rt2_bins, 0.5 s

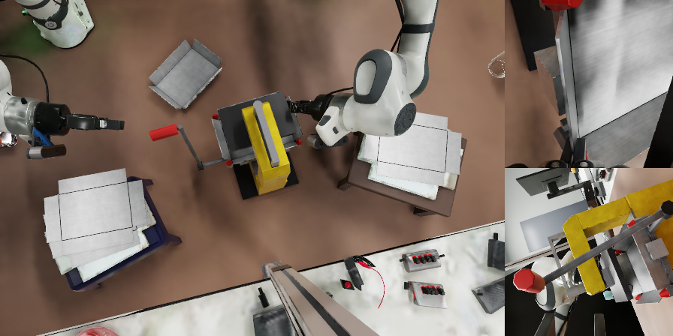R 539 -299 326, 28 95 -13, -36 -3 -93, 31. L 532 149 188, -51 -48 -71, 6 -84 53, 3. Camera 872 -43 1078, -20 5 -98, 23 97 0

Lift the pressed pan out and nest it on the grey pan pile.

0 115 43 68 129 83 116 165 126 128 140 126 139 128 255
